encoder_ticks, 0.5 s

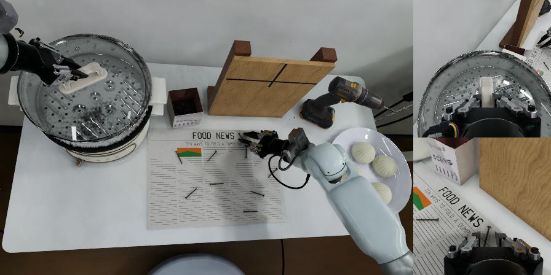R joints -36 63 -5 70 14 -32 -29, 606 -106 13, 49 48 -73, 70 -71 0, 29. L joints -22 -38 57 -51 -39 22 66, 666 342 272, 31 -50 -81, -85 -52 0, 20. Camera 304 196 864, 33 -20 -92, -7 -98 18
1644,2770,1993,2843,2204,1686,1720,29,1793,1611,2701,1464,1599,2294,2799,20

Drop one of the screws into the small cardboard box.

1656,2760,1961,2835,2236,1694,1739,29,1800,1607,2700,1466,1597,2292,2794,0
